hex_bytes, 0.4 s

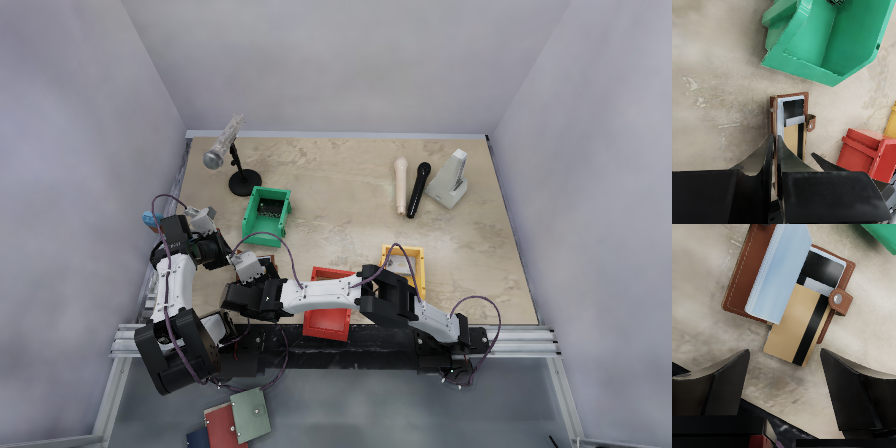R -204 926 290, -34 73 60, 86 -2 51, 79. L -279 885 379, 35 77 53, 87 -47 12, 2. Camera 962, 1 87 48, 100 -1 0

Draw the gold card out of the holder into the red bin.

7D680482A7F680180D10F7FF7FF803800800800FFF
